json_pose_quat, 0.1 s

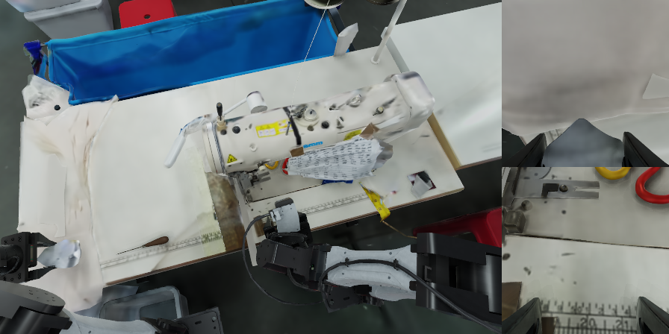R 207 -82 25, 76 -1 -65, 6 -99 9, 62. L 248 475 76, 7 -29 -96, 99 -6 9, 51. Camera 63 38 811, 36 -10 -93, -26 -97 0
{"right": {"position": [0.207, -0.082, 0.025], "rotation": [0.030, 0.906, 0.047, 0.420], "gripper": 0.062}, "left": {"position": [0.248, 0.475, 0.076], "rotation": [0.130, 0.724, 0.674, -0.073], "gripper": 0.051}}

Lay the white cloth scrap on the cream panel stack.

{"right": {"position": [0.219, -0.107, 0.028], "rotation": [0.068, 0.882, -0.121, 0.450]}, "left": {"position": [0.246, 0.531, 0.062], "rotation": [0.137, 0.719, 0.679, -0.058], "gripper": 0.010}}
